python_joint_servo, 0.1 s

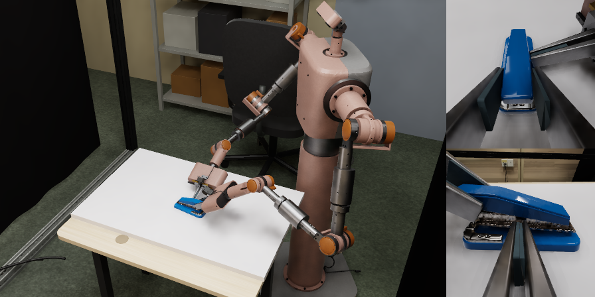R joints 131 -93 -144 -53 75 19 -48, 542 129 25, 51 79 -34, 84 -54 0, 0. L joints -98 -65 142 -114 -2 51 -26, 522 181 48, 63 -46 -63, -59 -81 1, 25. Camera 586 1622 1294, -9 -82 -56, -99 11 0
right.servo_j([2.293, -1.618, -2.518, -0.931, 1.317, 0.332, -0.831])
right.gripper.move(0.000)
left.servo_j([-1.710, -1.139, 2.475, -1.998, -0.033, 0.895, -0.456])
left.gripper.move(0.025)

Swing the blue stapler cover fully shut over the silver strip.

right.servo_j([2.295, -1.616, -2.507, -0.934, 1.284, 0.351, -0.808])
left.servo_j([-1.706, -1.137, 2.475, -1.991, -0.030, 0.890, -0.455])
left.gripper.move(0.022)
